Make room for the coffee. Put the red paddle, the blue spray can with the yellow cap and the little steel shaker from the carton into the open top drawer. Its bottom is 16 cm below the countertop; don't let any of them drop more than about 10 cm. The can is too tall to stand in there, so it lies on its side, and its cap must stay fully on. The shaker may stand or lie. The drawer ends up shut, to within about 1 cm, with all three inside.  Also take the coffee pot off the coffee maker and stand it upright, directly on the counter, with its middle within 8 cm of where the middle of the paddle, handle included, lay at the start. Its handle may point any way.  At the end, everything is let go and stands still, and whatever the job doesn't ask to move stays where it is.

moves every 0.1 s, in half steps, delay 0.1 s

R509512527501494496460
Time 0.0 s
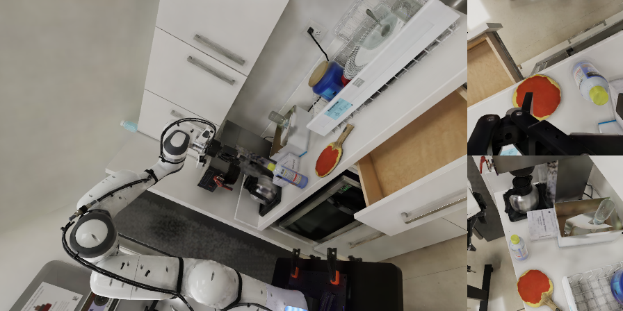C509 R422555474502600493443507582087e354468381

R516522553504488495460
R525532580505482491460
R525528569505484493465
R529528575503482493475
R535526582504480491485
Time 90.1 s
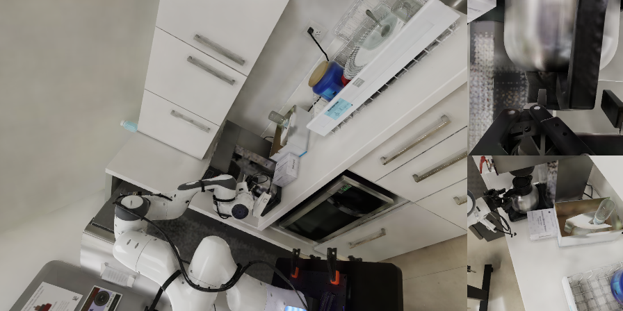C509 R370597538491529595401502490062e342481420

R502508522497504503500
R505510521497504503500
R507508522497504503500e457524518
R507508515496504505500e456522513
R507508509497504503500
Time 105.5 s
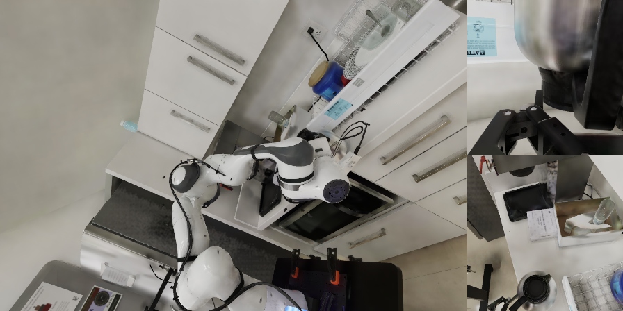C509 R474600463512510599401503512076e390518446

R470410416501496503511
R469386420
R469370428
R468400456
R467436479506498502500
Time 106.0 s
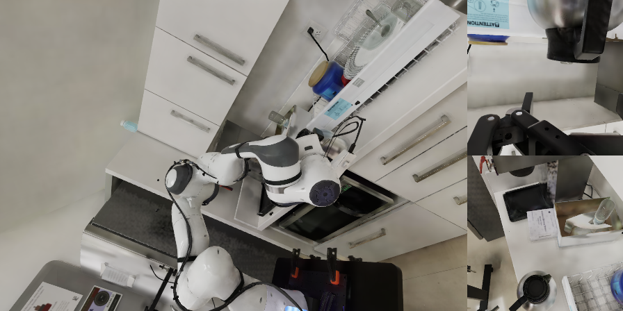C509 R474583449512512599401503511087e390515445

R467468496505498504500
R467484502505496504500
R470488499505496504500
R475486499505496504500
R475486497505496504500
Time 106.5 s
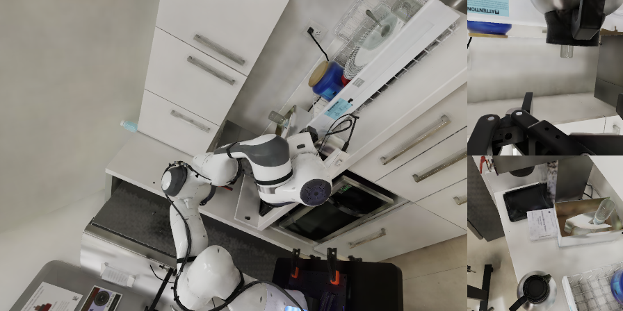C509 R473581449512512599401503511087e388512445

R475486497505496504500
R475486497504496501500
R476484495504496501500
R476484495
R476484495
R476484495506496502500
R476484495
R480484497
R482486497
R484486498
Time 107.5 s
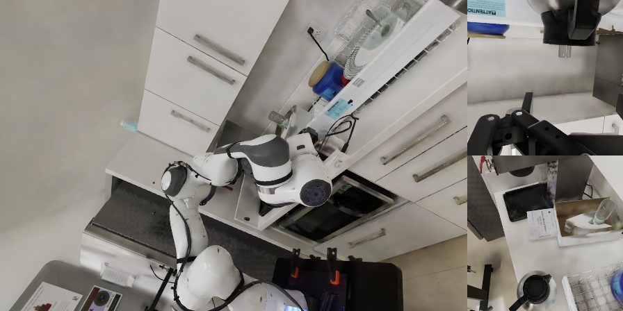C509 R472581448511512599401502511087e388512444

R484486498
R484486498
R484486498
R486486497
R493488497
R497492497
R498496499
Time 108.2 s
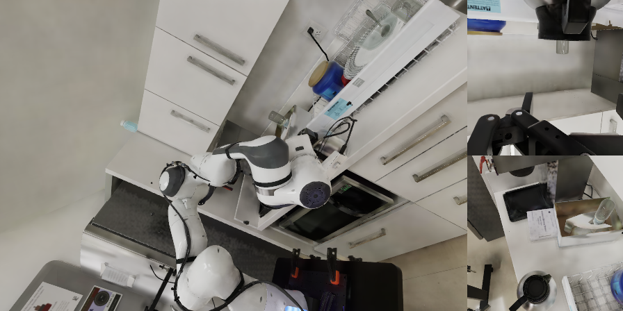C509 R470579448510509599401501510087e388511443

hold
hold
hold
hold
hold
hold
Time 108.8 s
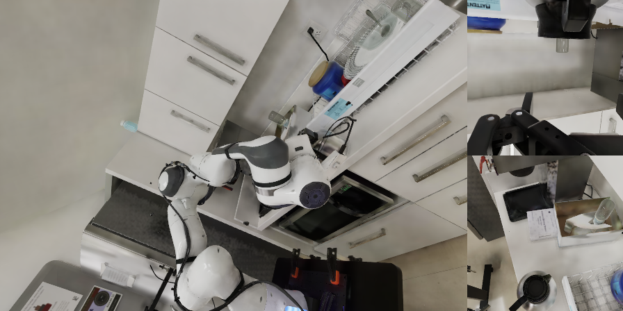C509 R470579448510509599400501510087e388510443

hold
hold
hold
hold
hold
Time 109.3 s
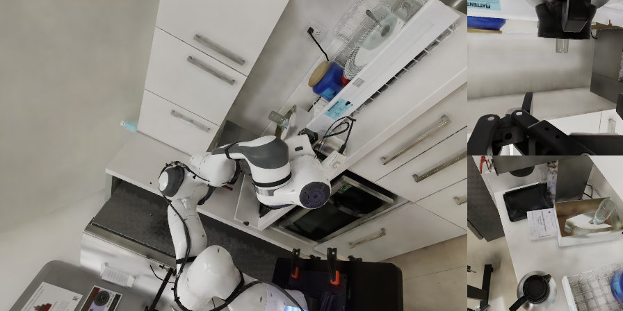C509 R470579448510509599400502510087e388510443

hold
hold
hold
hold
hold
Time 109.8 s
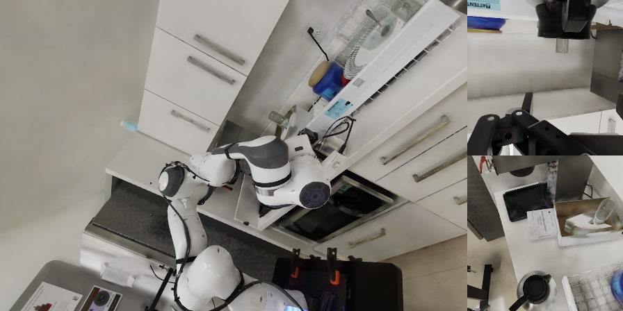C509 R470579448510509599400502510087e388510443

done
